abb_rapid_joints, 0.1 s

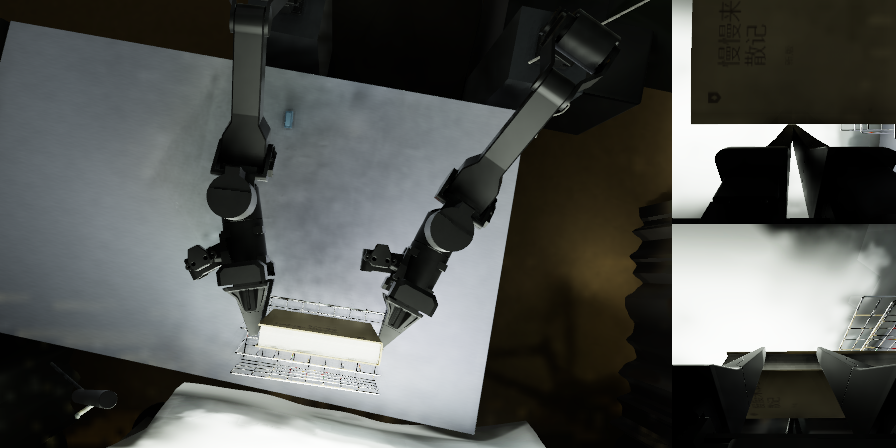R joints 5 108 75 31 -14 90, 570 -161 281, 95 32 -2, -2 0 -100, 60. L joints -25 114 81 32 -8 90, 557 20 269, 96 -29 -2, -2 0 -100, 0. Camera 460 -75 1239, -5 0 -100, -20 98 1
T_ROB_R: MoveAbsJ [4.6,107.6,75.4,31.4,-13.9,89.7], vmax, fine, tool0;
T_ROB_R: g_MoveTo 60.5;
T_ROB_L: MoveAbsJ [-24.7,113.5,80.6,32.0,-7.8,89.5], vmax, fine, tool0;
T_ROB_L: g_MoveTo 0.0;

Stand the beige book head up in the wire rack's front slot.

T_ROB_R: MoveAbsJ [5.8,107.3,74.9,32.0,-15.7,89.7], vmax, fine, tool0;
T_ROB_R: g_MoveTo 60.1;
T_ROB_L: MoveAbsJ [-26.0,113.4,80.6,31.8,-6.7,89.6], vmax, fine, tool0;
